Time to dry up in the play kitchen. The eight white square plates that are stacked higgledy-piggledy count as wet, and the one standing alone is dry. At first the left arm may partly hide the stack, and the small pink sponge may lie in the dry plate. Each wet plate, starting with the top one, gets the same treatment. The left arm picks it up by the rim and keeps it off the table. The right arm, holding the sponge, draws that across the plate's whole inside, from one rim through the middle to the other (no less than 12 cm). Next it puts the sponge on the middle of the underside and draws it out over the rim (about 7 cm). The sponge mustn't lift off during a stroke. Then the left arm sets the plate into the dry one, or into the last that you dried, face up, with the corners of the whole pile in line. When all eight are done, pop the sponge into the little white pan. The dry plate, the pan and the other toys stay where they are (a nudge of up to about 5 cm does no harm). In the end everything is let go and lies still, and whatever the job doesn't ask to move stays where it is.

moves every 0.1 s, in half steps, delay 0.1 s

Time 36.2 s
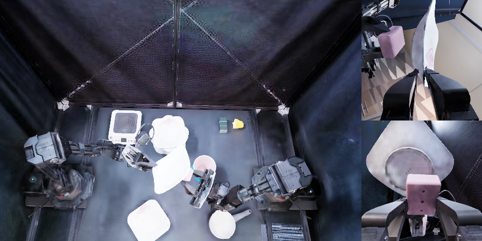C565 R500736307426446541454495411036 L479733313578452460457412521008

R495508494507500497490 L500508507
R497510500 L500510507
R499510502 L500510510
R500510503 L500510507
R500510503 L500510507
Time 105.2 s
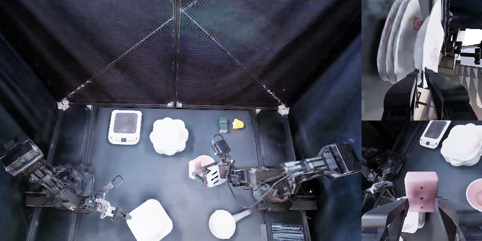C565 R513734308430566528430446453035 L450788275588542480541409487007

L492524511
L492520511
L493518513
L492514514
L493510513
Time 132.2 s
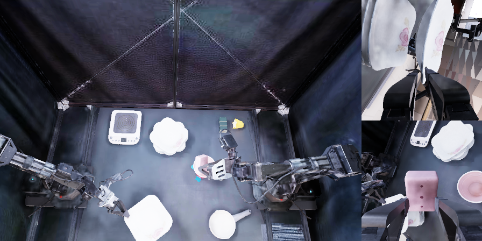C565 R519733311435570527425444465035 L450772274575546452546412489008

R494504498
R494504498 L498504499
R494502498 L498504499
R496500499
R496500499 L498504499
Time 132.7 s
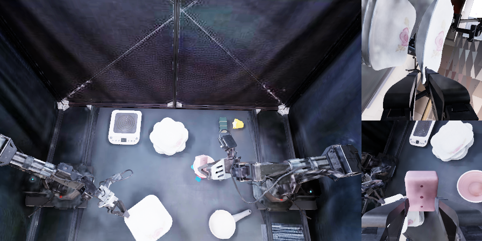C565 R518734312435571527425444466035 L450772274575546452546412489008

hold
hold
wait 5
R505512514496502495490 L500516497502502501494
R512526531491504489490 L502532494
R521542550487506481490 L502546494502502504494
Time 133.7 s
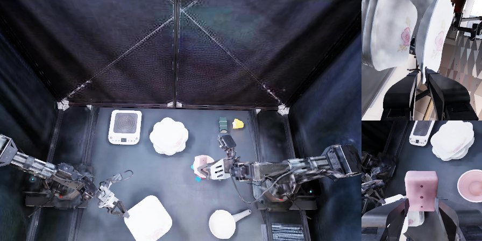C565 R518735312436572526424444466035 L450774274574547452546412486008

R527556562484508478490 L501552496
R525552550482508480490 L501544498499498504494
R525552550482508480490 L501534498
R526552549481506479490 L502530501
R527554552481506479490 L502528501
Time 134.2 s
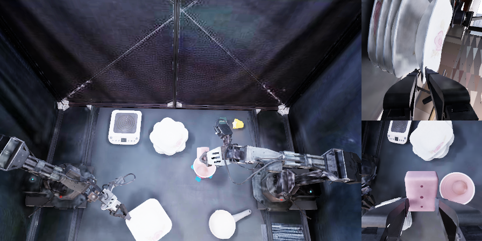C565 R523744324448583521415453475035 L449784273572549452548414483008

R530554554479508478490 L500522500
R530556554478506476490 L500518503
R528550550478506479490 L500514503
R523540546480506483490 L500508500
R518532540485506487490 L499506502
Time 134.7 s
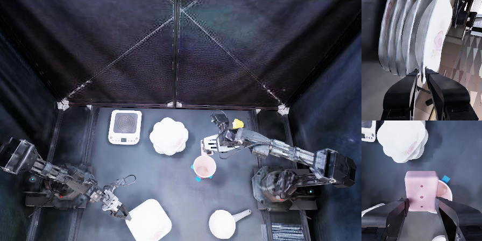C565 R529757337465593511407466485035 L449789273572549452548414484008

R514526535487504491490 L499504502
R510520527489504492490 L499502502
R508512520492502494490 L499502502
R505506516492502497490
R504504515492502497490 L499504502
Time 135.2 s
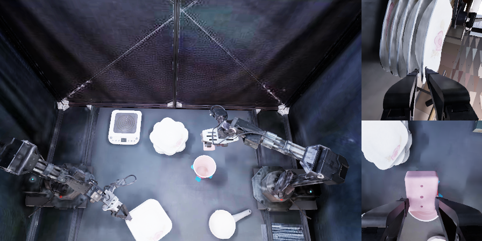C565 R532763344473596504404474491035 L450789273573549452548414485008

R505504514494502498490
R503504512494500498490
R503502510496500499490 L498502503
R505502511496502499490
R501498508496502499490
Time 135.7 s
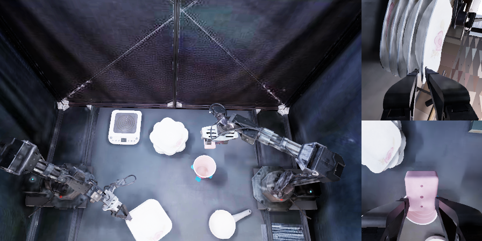C565 R533766347477597501403477493035 L450790273573549451548413485008

R499496504
R499492502
R497490500
R497490500
R498492499
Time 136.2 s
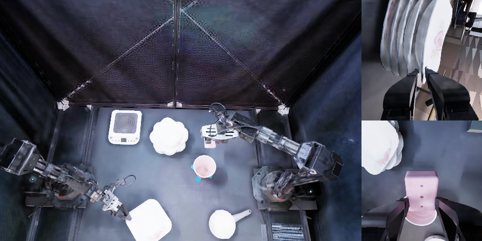C565 R533766347478598499403478494035 L449790273573549451548413485008

R499494502
hold
hold
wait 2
R507518507496500495490 L501500498500500500514
R510540517493502490490 L503496500500500500508
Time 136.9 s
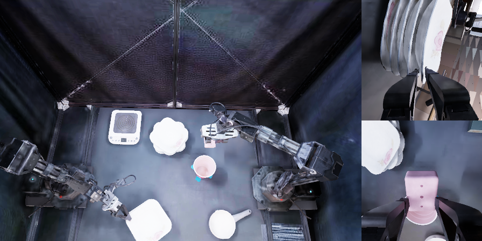C565 R533766348477597499403477494035 L449790273573549451548414485009

R516564526487506483490 L497496500500500500505
R519576529482506480490 L492498501
R520576527482506480490 L487498501
R517576525484506481490 L479498502
R516580522484506481490 L473498503
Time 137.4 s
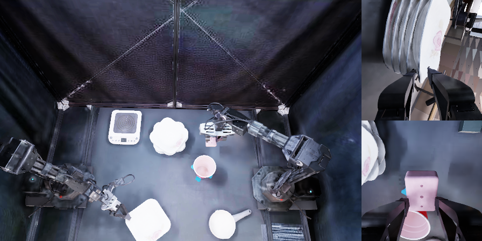C565 R537779353489599490401489499035 L448789274573549452548414485015

R516576522485504484490 L473498500
R513578517489502487490 L471486499
R510582510491502491490 L468478499
R505560504496502495490 L475480497
R508560496 L483476513501498498508
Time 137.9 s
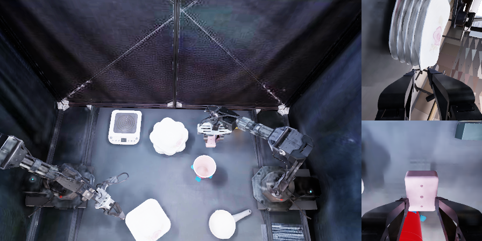C565 R538794358497599483400497502035 L442787275573549452548414485015

R507564493 L492468529501492498508
R509558491 L504474555504480495505
R509544491 L516486576509472491500
R510532490 L516496566505476494500
R509526491 L519500569504474495500
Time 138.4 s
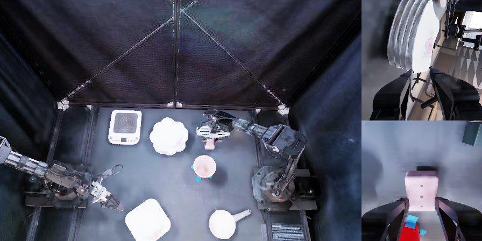C565 R538804359497599483400498502035 L442782284580547462547412490022

R509522491 L523500574504470495500
R507518490 L520502574506470495500
R508514489 L522502575505470496500
R510512490 L524502579504468498500
R510510490 L523506581504468501500
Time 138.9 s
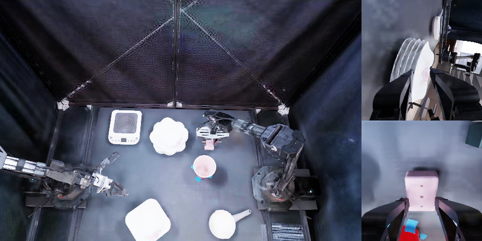C565 R538806359497599483400498503035 L446782300588545482545411496023

R510510490497500498523 L524502582504470501500
R506508492497500498523 L526500583504470501500
R504504495498500499519 L531494587508470499500
R504502498 L524492555506482499500
R502502501 L526492556506482499500
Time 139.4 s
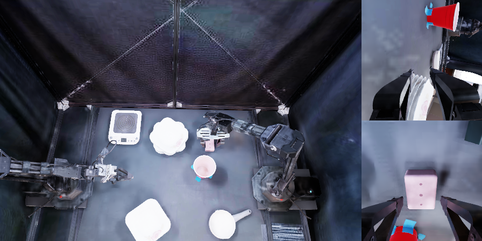C565 R539807358498598482400499502057 L449784318588547504547412502023

R500502500503500500500 L528492567507478500500
R499502502 L530492584507474500500
L526492563506480499500
R499502504508500499500 L526492566506482499500
R500506507516500499500 L529492573508480499500
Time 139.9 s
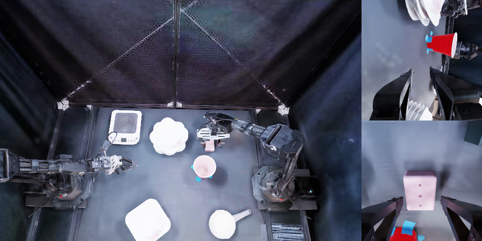C565 R540808358499599483400499503057 L453785331585548519548413505023

R497506510520500500500 L530490588511476498500
R494500505514498501500 L523490566508482499500
R494498505513498502500 L525492565507484497500
R495496506514498501500 L523494566510484497500
R494496508516498502500 L525490568510484497500
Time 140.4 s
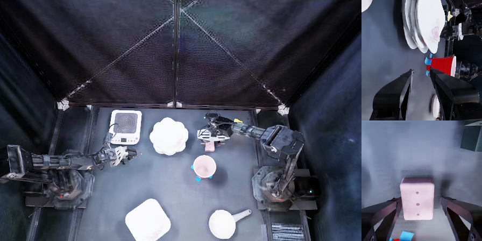C565 R540811360500600493400500503057 L457786345581548533549413507023

R492494504513498502500 L521488560508486496500
R493494503509498501500 L519490546505490496500
R494492501506500502500 L516490539507492497500
R493492500 L515488533508492496500
R493492500 L513488529507494497500
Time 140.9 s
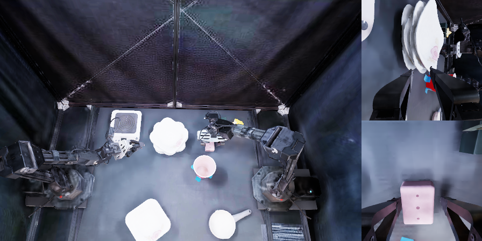C565 R540811361500600498400500503057 L459786354578547541549413508023

R493492500 L512488528505494496500
R494492501 L511490525505496496500
R497494500 L511490525505496496500
L512490524507496497500
L514488522505496496500
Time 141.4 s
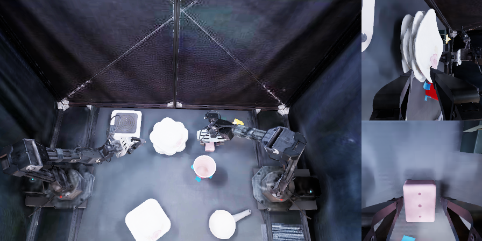C565 R540810361499600500400499503057 L460787359576546545548413508023

L511488515505498496500
L509488511
L509486509
L509486509
L509488509
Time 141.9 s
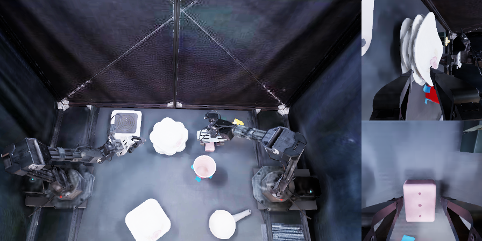C565 R540810361499600500400499503057 L460787360576546546548413508023

L509488509
L506490505
L503494502
L500496503
hold
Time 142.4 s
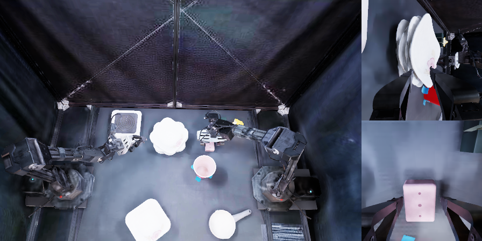C565 R540810361499600500400499503057 L461785361577544547547412506023

hold
hold
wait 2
R499500502500500500460 L506510505
R499502504500500500460 L513520507500498497500
R499500504500500500460 L516538509500498497500
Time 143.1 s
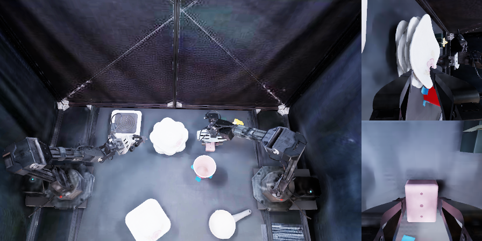C565 R540810361499600500400499503039 L462786361577544547547412506023

R499500504500500500466 L519542511499500494500
R500502503500500500466 L525534513
R500502503500500500466 L524524515
L522518514
L521512512
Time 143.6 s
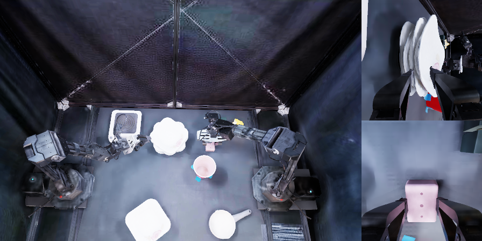C565 R540810361499600500400499503035 L467792364578541547544410506023

R499484502 L516510512
R498466499 L514508508
R492438497506502502490 L506506505
R487420493509504504490
R484428491509502504490
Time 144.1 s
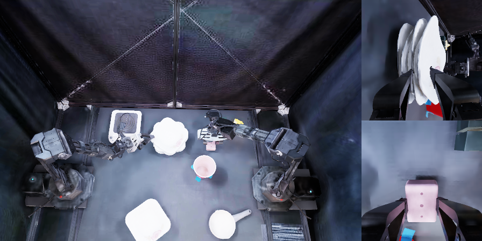C565 R540804361500600501400499504035 L470794366578541547544410505023

R485428487511502505490 L498504499500498500493
R485424484513504507490 L498506499499498502493
R483420483515506506490 L500506497500500500495
R485424484514504505490 L499506494500502500484
R486434485512504504490 L499504494500502500485
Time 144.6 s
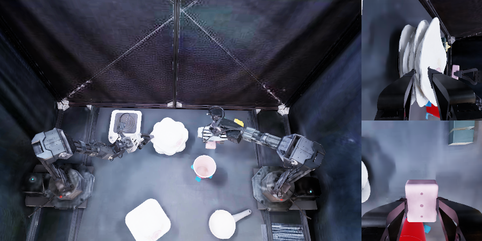C565 R538789357496600509400495508035 L470794367577541548544410506012

R487442488509502504490 L499502494499500502494
R490452490509502504490 L498504496499500502494
R492464494508502503490 L499500494500500500494
R494470495506502502490 L501500496
R492474497 L501500496
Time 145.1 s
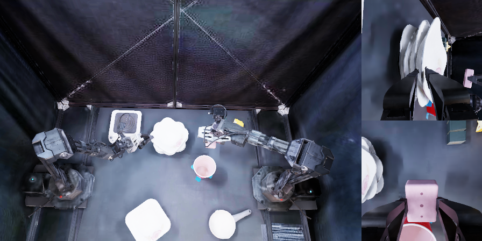C565 R536779354494599515401493510035 L470795367577541548544410507008

R492476497505502504490
R492478497505500504490 L498500496
R494478495506500502490 L500502497
R494478495
R494482498
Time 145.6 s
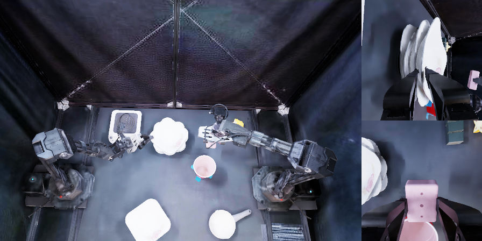C565 R536775353493598517401491511035 L470795367577541548544410507008

R494488501
R494492501
R494492501
R494494501
R497496500
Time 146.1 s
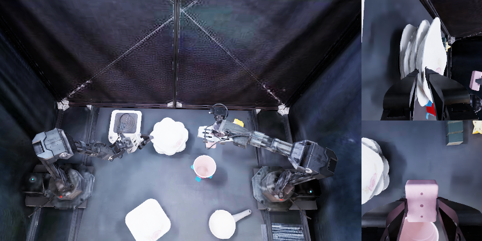C565 R535773353493598518401491511035 L470795367577541548544410507008

hold
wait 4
R488480489499506504490 L500486500
R478460479498510506490 L503474500
R461428462497514510490 L505446496500504500494
R451410452495518514490 L509420494500508500494
